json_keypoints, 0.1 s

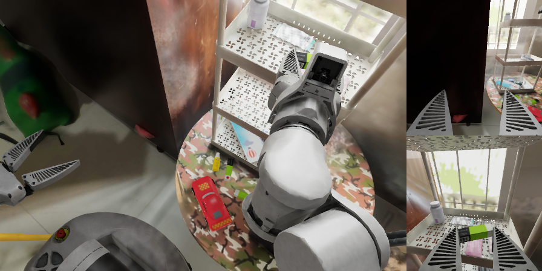R 735 -153 581, 88 21 -42, 22 -97 -1, 72. L 341 255 349, 93 -2 -36, -2 -100 1, 119. Camera 329 -198 1019, 34 25 -90, 59 -81 0
{"right": {"points": [628.6, -177.3, 631.6, 724.5, -107.6, 581.8, 745.1, -197.4, 581.1]}, "left": {"points": [229.1, 257.9, 391.1, 339.8, 185.9, 349.0, 342.8, 324.5, 348.0]}}

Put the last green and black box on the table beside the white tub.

{"right": {"points": [607.0, -182.9, 627.9, 702.8, -114.6, 578.1, 723.1, -200.3, 577.4]}}
